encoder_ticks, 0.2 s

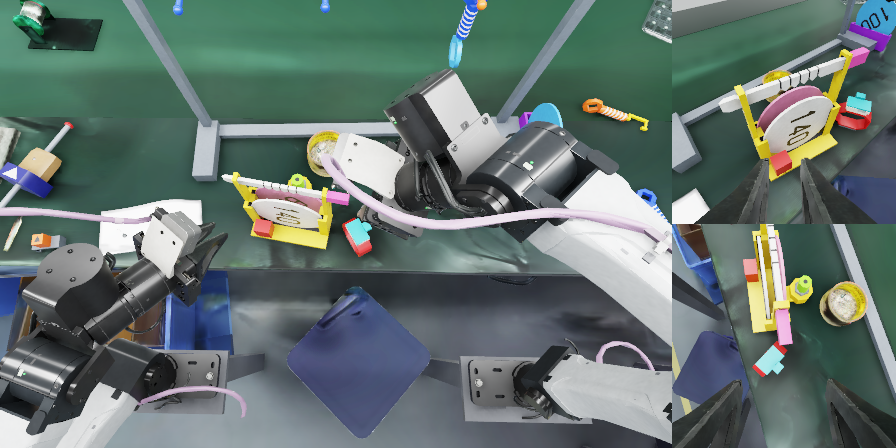R joints 43 86 81 -55 -11 -29, 250 -35 228, 23 47 -86, 95 -29 9, 53. L joints -18 22 21 -26 19 10, 202 191 188, 71 -56 -43, -62 -78 -1, 20. Camera 55 3 715, 30 2 -95, 2 -100 -2
2534,3029,2968,1422,1925,1722,53,1849,2300,2291,1749,2262,2158,20

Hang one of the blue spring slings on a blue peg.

2453,2863,2754,1738,1850,1776,54,1849,2300,2291,1749,2262,2158,20
